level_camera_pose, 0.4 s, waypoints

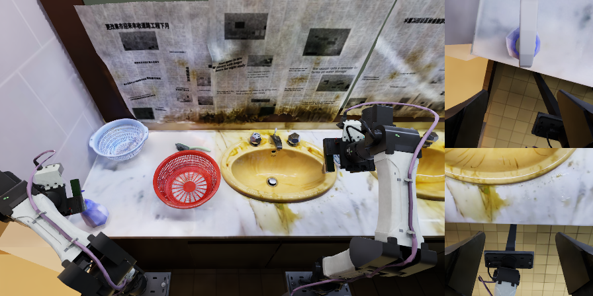R 379 581 407, -2 88 48, 100 1 2, 87. L -486 667 304, -16 82 54, 96 1 28, 86. Camera 888, 1 76 65, 100 -1 0
R595645352498588548600501502087 L379667326484582554596501528086

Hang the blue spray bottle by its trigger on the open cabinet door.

L378664329483578560596500527087
